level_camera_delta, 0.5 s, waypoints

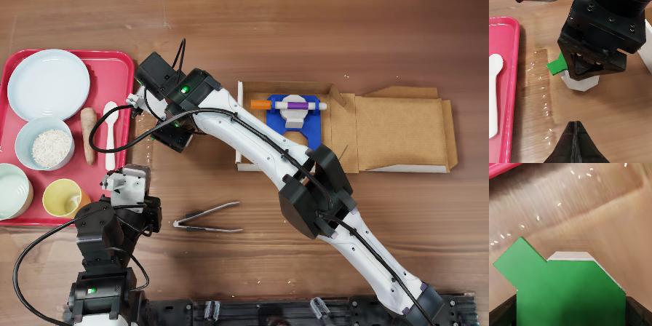R -152 843 330, -29 95 13, 43 1 90, 63. L -189 779 200, 16 50 85, 98 0 -18, 0. Camera 905, -1 96 29, 100 1 0

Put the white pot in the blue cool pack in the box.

R564441491508510510489 L500500500500500500500
